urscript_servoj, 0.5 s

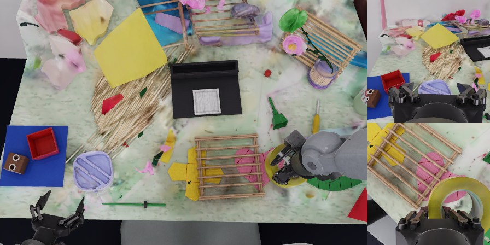R joints 62 43 -143 119 112 -22 7, 299 -257 84, 0 15 -99, 58 -80 -12, 28. L joints 118 -69 -71 -137 -23 33 32, 289 321 218, 77 -24 -59, -29 -96 1, 89. Camera 124 37 1326, 28 -3 -96, -11 -99 0
servoj([1.0782, 0.7443, -2.4920, 2.0831, 1.9475, -0.3877, 0.1227]) # right
rq_move(176) # right
servoj([2.0536, -1.2057, -1.2397, -2.3842, -0.4025, 0.5750, 0.5630]) # left
rq_move(0) # left

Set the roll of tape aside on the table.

servoj([1.1715, 0.6927, -2.6395, 1.9929, 1.7273, -0.3797, -0.0778]) # right
rq_move(216) # right
